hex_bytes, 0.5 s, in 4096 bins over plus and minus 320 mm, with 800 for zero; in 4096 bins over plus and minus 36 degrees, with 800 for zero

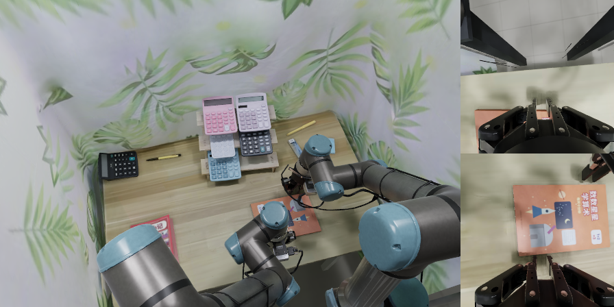R 236 1182 547, -10 100 -2, -98 -10 -14, 25. L 151 1180 338, 11 99 2, -98 11 -16, 25. Camera 1201, 0 86 51, 100 0 0

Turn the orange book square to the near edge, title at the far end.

800800800800800800B7C7E67FF805800800800B84
